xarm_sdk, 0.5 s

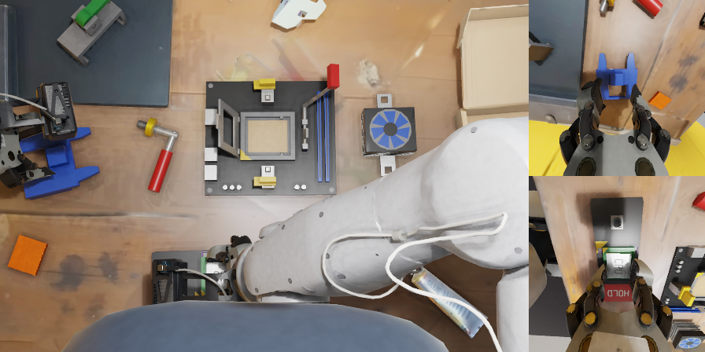R 214 49 45, -2 35 -94, 100 8 1, 41. L 365 311 76, 11 -33 -94, -95 -30 0, 47. Camera 197 -6 1036, 16 1 -99, 6 -100 0
right.set_servo_cartesian([214.3, 49.5, 44.6, 179.4, -20.7, 95.0])
right.set_gripper_position(292)
left.set_servo_cartesian([364.9, 311.5, 76.1, -180.0, -20.1, -72.3])
left.set_gripper_position(330)

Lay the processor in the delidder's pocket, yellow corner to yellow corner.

right.set_servo_cartesian([212.5, 47.6, 39.0, 179.7, -20.7, 94.9])
right.set_gripper_position(216)
left.set_servo_cartesian([364.6, 311.5, 76.0, -180.1, -20.1, -72.4])
left.set_gripper_position(336)
